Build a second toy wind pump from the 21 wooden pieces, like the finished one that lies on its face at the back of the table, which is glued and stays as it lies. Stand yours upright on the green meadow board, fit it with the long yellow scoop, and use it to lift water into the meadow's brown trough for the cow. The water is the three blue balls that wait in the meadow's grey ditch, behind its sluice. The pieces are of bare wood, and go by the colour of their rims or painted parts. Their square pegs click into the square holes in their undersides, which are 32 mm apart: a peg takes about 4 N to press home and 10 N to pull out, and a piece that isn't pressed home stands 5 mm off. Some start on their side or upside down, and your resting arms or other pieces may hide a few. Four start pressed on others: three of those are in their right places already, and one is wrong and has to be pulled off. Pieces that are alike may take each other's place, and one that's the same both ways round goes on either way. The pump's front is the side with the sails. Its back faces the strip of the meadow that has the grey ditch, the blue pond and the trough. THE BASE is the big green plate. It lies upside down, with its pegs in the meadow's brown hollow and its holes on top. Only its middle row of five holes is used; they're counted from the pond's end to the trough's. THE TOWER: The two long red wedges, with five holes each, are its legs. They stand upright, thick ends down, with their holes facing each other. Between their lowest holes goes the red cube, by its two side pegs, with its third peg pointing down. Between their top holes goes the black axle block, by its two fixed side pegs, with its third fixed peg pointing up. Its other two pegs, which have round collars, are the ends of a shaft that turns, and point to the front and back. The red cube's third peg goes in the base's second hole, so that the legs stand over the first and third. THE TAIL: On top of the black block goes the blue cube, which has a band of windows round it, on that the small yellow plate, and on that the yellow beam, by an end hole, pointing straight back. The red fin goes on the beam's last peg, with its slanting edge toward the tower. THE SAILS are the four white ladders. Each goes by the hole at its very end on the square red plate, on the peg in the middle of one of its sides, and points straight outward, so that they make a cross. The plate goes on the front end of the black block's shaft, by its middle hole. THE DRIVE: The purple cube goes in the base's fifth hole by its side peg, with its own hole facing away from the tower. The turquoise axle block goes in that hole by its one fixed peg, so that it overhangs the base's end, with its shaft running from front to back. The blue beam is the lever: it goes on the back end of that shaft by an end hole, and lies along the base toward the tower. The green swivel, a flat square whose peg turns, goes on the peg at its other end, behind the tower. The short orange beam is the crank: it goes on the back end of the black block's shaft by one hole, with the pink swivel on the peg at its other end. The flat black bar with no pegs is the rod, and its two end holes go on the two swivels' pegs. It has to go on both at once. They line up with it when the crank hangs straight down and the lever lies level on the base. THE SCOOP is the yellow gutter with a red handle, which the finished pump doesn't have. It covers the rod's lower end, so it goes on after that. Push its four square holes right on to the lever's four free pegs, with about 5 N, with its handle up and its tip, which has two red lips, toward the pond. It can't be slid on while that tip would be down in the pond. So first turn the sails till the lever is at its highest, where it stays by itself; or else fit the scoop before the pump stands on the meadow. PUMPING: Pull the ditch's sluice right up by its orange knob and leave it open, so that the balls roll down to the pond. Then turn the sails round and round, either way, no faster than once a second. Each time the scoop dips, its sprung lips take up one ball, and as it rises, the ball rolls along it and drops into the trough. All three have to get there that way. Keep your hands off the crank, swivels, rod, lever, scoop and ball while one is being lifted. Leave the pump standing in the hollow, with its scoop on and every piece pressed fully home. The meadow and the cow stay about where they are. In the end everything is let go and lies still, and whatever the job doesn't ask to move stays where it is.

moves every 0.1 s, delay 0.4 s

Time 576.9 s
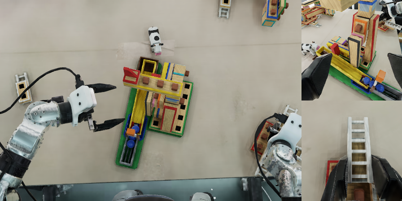C572 R592722305540567563586497449031e581689231 L486685307592531524525501403078e428670252

R497507496
R497507496
R497507496
R496509495498499503490
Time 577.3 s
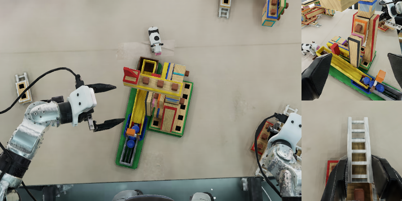C572 R592722305539567563586497449031e581689231 L486685307592531524525501403078e428670252

R495512494498499504490
R494513494498499504490
R495513493497499503490
R495512494497499503490
R494512494497499504490
R494512494496499504490
R495512494496499503490
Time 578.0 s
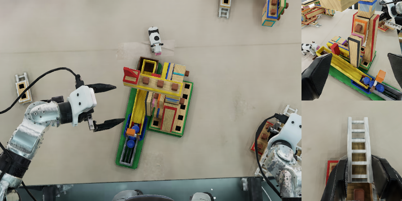C572 R592722305539566564586498449031e581689231 L486685307592531524525501403078e428670252

R495512494496499503490
R495512494497499503490
R495512494497499503490
R495512494497499503490
R494512494496499504490
R494514492495499504490
R494516491493499503490
R493517490492499504490
R492519488491499504490
R493518489492499503490
R493518489493499503490
R493518489493498503490
R493518489493498503490
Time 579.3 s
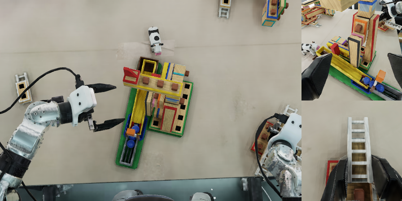C572 R592722305539567563586498449031e581689231 L486685307592531524525501403078e428670252

R493517490493498503490
R493518489493499503490
R493518489493499503490
R493518489493498504490
R493518489493498504490
R493517490493498504490
R495513492495499502490
R497509494496500502490
R498505496498500501490
R499501498500500500490
R499503498
R499503498
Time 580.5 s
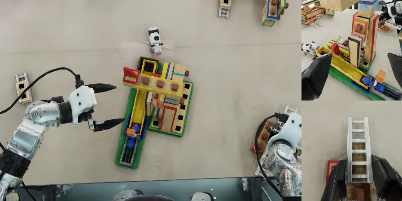C572 R592722305539567563586498449031e581688231 L486685307592531524525501403078e428670252

R499504497
R499504497
R499504497
R499504497
R499504498
R499503498
R499503498498500501514
R499503498498500501514
R499503498498500501511
R497502500
R496503500
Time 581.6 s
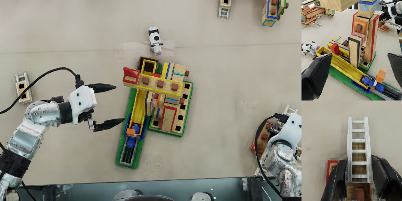C572 R592722304539567563586498449032e581689231 L486685307592531524525501403078e428670252

R496502500
R496502500
R496502500
R496502500
R496502501
R496502500
R496502500
R496502500
R496502500
R496502501
R496502500 L500500500500500500477
R496502500 L500500500500500500477
R496502500 L500500500500500500489
R496502500
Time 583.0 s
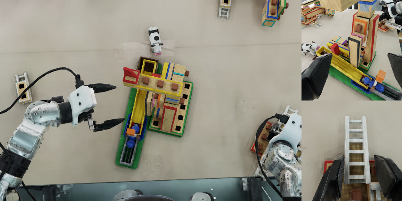C572 R593723304541568561585496448043e581688231 L486685307592531524525501403078e428670252

R496502500
R496502500
R495499500 L492504502499495500500
R495497499 L484507504497490501500
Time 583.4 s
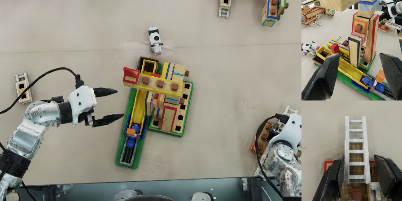C572 R593723304541568561585496448043e581688231 L486685307592531524525501403056e428670252

R494494498 L477508505496485501500
R494491499 L475508506496483501500
R494488500 L472510507495482502500
R495485502503499501500 L471510508494481502500
R496482503504499501500 L470510508494480502500
R496481504505500500500 L469512507494479502500
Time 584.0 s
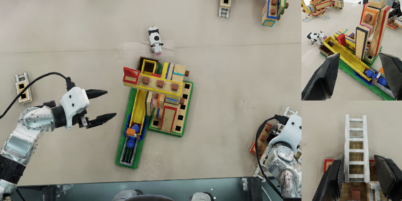C572 R593723302540570560586495449043e581688230 L479689309587535535538498408056e426668248

R495479505505500500500 L468513507494479502500
R495479505505499501500 L468514507493479502500
R495479505505498501500 L467514507493479502500
R495479505505498501500 L466515506493479502500
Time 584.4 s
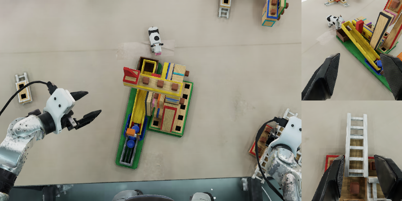C572 R591721300539571559586495449043e582687229 L468693311575541553560494420056e425665243

R495479506505498501500 L465516506493479502500
R495479505505498501500e499502501 L464516506493479502500
R495479505506498500500e499504501 L462517506492478503500
R494480506506497500500 L461517506492478503500
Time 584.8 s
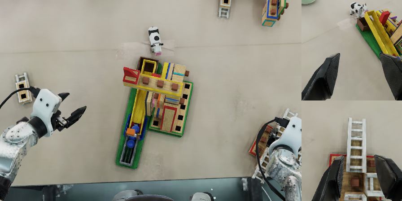C572 R590717299538570560587495450043e583685228 L457698314558547566578491438056e425662240

R495480507506497500500 L461518505492478503500
R495483506506497501500 L462517505493478503500
R495485507506497501500 L462516505493478503500
R494487507506496501500 L462515505492478503500
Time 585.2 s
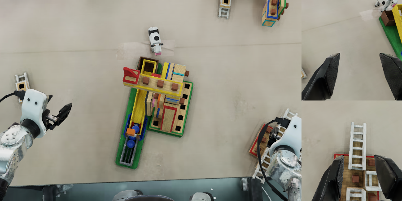C572 R589712299537569562588496452043e582685227 L445703316539554574591490460056e425661239

R495492507505497501500 L461516505492478503500e500517508
R497495506505498500500e496509501 L462516503492479503500e500519508
R498495506505499500500e496510502 L472508503496485503500
R499496506504499500500 L474503503498488505500
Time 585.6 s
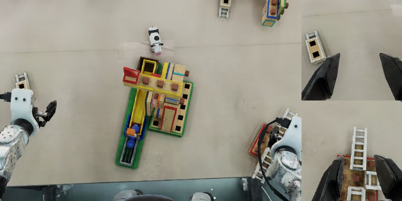C572 R588709299535567565589497455043e583685227 L433708318517561577598491485056e425663240

R500495506504499499500 L477506502497489504500
R499496507504499500500 L479507503497489503500
R499496506504500500500 L484506501497492503500
R498496506503500501500 L487508499497495503500
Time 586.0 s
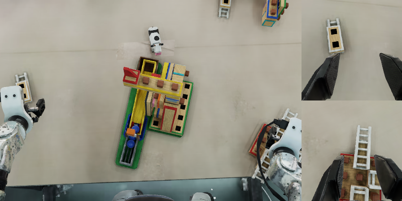C572 R586710299533567567590499457043e582687226 L424713319501568574599491506056e425669243

R498496506504500501500 L489507500498496503500
R498496506504500501500 L490507501498497502500
R499496506504500500500 L490507501499497502500
R499496506503499500500 L490507501498497502500e502510504
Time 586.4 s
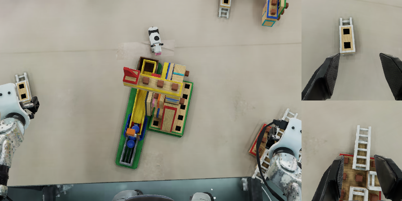C572 R587711299533566567590498457043e581688226 L418715321491570571598494518056e425671245

R499496506503499500500 L492507502499497502500e503511504
R499495505503500501500e497506503 L492504501499497502500
R499495505503500501500e497506503 L492500499499498503500
R500493505504500500500 L495501498
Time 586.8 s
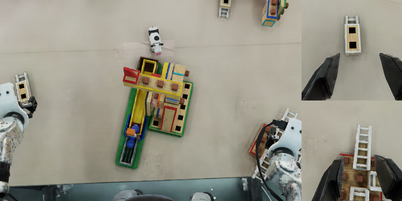C572 R587712299533566567590498457043e581689226 L416718321488571570597495522056e426673247

R502492505504500499500 L497500499
R500494505503500500500 L497499500
R499496503 L497499500
R499497502 L498499500
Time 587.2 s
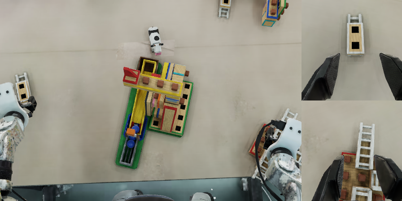C572 R586712299532567567591499458043e580690227 L415720322486571569597496524056e427675248

hold
hold
hold
L498509504
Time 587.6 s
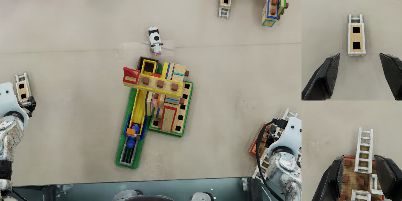C572 R586711300533565569591499458043e580690227 L414719322485571569597497524056e427675248

L497516507
L496519508501500500500
L496514506
L497510505
L498509505
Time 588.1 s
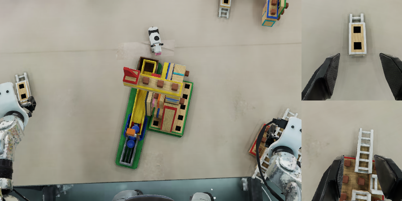C572 R586711300532565569591499458043e580690227 L414721322485572568597497524056e427676249

L498509504
L499508504
L499507503
L500508503
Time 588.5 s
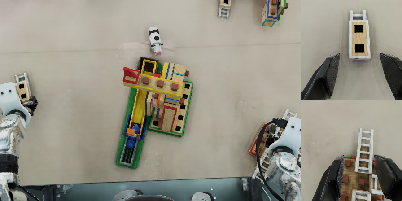C572 R586711300532565569591499458043e580690227 L413726324484571569597497525056e429679252

L499507503
L500504503
L500502501
hold
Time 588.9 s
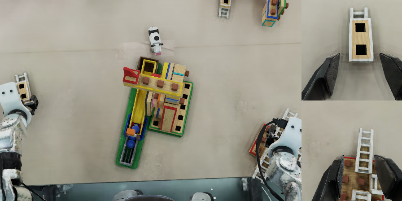C572 R586711300532565569591499458043e580690227 L412729325484571569597497525056e430681254

L502501501
L502501501
L502501501
hold
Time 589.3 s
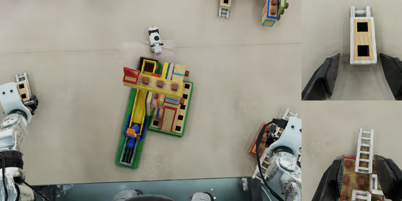C572 R586711300532565569591499458043e580690227 L412730326484571569597498525056e431681255

hold
hold
hold
hold
R500500500500500500508 L500500500500500500460
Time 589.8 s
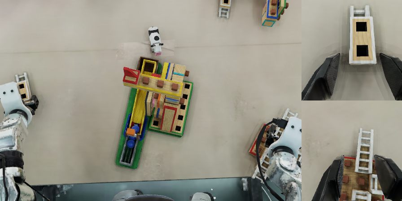C572 R586711300532565569591499458043e580690227 L412731326484571569597498525056e431681255

R500500500500501500508 L501500500500500500460
L500500500500500500460
L501500500500500500470
L501500500500500500470
L501500500500500500470
R493498499503495502500 L503485498501501499490
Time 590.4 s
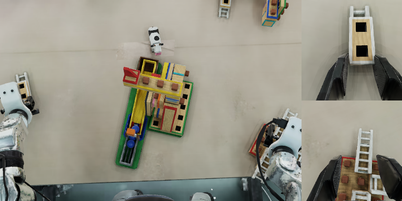C572 R586710300533565569591499458050e580690227 L412731326484571569597497525031e431681255

R486494499507491504500 L505471497502502499490
R490493499506494502500 L506476498502502498490
R489489500508492502500 L517480495505507495490
R483488499510489503500 L524479490508511492490
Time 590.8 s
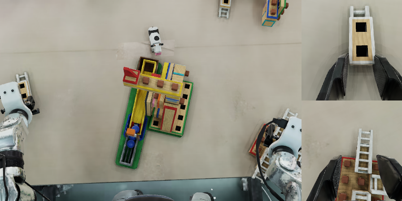C572 R586711300532565569591500458051e580690227 L412730326484571569597498524031e431681254

R487490498508491502500 L521479493508510493490
R485487499510490503500 L528476497511512492490
R480486498511487504500 L531478492512514491490
R476484496513484505500 L534475488514516490490
